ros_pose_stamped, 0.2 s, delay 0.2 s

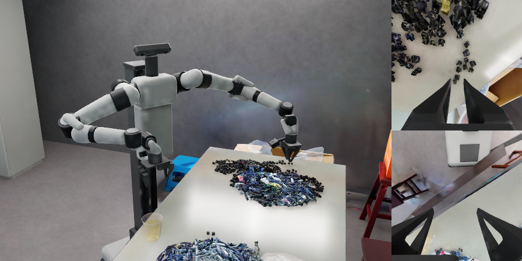R 346 -176 81, -3 4 -100, 4 100 4, 90. L 436 520 29, 0 1 -100, -93 37 0, 26. Base. Camera 1565 -864 806, -76 55 -34, 59 81 0
right_pose: {position: {x: 0.3462, y: -0.1758, z: 0.0811}, orientation: {x: -0.020, y: -0.999, z: -0.022, w: 0.013}}
right_gripper: {position: 0.0895}
left_pose: {position: {x: 0.4364, y: 0.5204, z: 0.0290}, orientation: {x: -0.561, y: 0.828, z: 0.004, w: 0.003}}
left_gripper: {position: 0.0258}
base: {forward: 0.0000, left: 0.0000, turn_left: 0.000}

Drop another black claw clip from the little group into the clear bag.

right_pose: {position: {x: 0.3462, y: -0.1758, z: 0.0814}, orientation: {x: -0.020, y: -0.999, z: -0.022, w: 0.013}}
right_gripper: {position: 0.0887}
left_pose: {position: {x: 0.4370, y: 0.5195, z: 0.0146}, orientation: {x: -0.561, y: 0.828, z: 0.003, w: 0.002}}
left_gripper: {position: 0.0260}
base: {forward: 0.0000, left: 0.0000, turn_left: 0.001}
